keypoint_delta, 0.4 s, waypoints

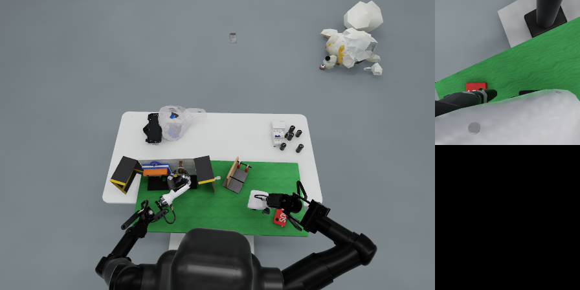R 202 1107 247, 8 92 -39, -89 24 39, 28, tips -56 113 185, -63 166 203, -63 120 151, -83 124 141, -103 129 132. L -174 1098 436, -10 10 99, 97 21 8, 41, tips 35 109 188, 38 185 198, 43 126 147, 64 131 139, 85 135 132. Camera 1286, 1 88 47, 100 -1 0

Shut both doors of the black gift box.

R473484542490501479428496517t499493502i501511500 L501500466506501500495499499t500501500m500500500
